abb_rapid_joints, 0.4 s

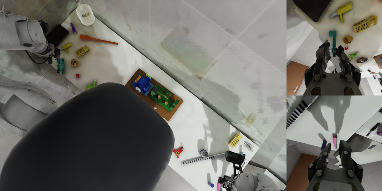R joints -113 46 69 -116 21 -5 34, 225 -443 43, -14 -3 -99, 41 -91 -3, 26. L joints 72 38 -28 -126 -62 22 -21, 152 495 94, 2 2 -100, 76 -65 0, 22. Camera 156 -38 994, 14 12 -98, 65 -76 0
T_ROB_R: MoveAbsJ [-113.3,45.6,68.8,-116.3,20.7,-5.1,34.0], vmax, fine, tool0;
T_ROB_R: g_MoveTo 25.5;
T_ROB_L: MoveAbsJ [71.9,38.3,-27.7,-126.3,-62.0,22.0,-21.0], vmax, fine, tool0;
T_ROB_L: g_MoveTo 22.4;

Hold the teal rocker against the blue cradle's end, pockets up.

T_ROB_R: g_MoveTo 26.4;
T_ROB_L: MoveAbsJ [72.9,35.0,-27.1,-125.5,-61.5,22.6,-18.7], vmax, fine, tool0;
T_ROB_L: g_MoveTo 21.6;
